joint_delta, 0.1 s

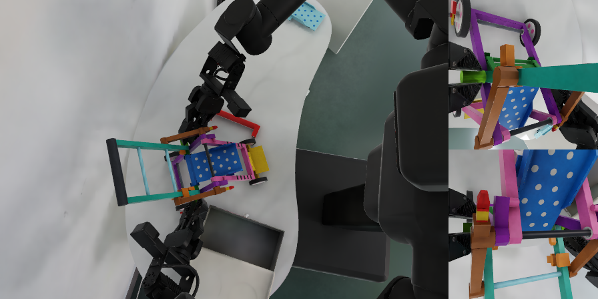R joints -69 -57 92 -105 -3 -3 25, 481 -36 166, 30 71 -64, 66 33 68, 20. L joints 65 132 29 -99 102 9 -41, 407 125 162, -5 -81 -58, -74 -37 57, 18. Camera 329 160 963, 5 -23 -97, -98 -21 0

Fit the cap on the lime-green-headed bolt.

R502504501492503499496516 L500499500496500500502516
